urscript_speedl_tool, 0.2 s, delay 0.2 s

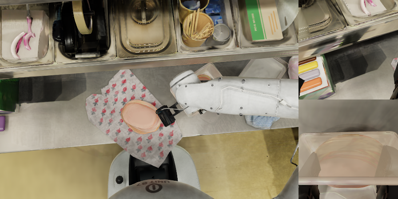R 147 747 132, 15 98 9, -53 1 85, 76. L -463 455 72, 26 28 92, 96 0 -27, 120. Camera 762, 0 99 17, 100 0 0

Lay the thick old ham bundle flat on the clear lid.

speedl(in_tool([-0.032, 0.003, -0.161, -0.02, 0.00, 0.00]), a=5) # right
rq_move(127) # right
speedl(in_tool([0.000, 0.000, 0.000, 0.00, 0.00, 0.00]), a=5) # left
rq_move(0) # left
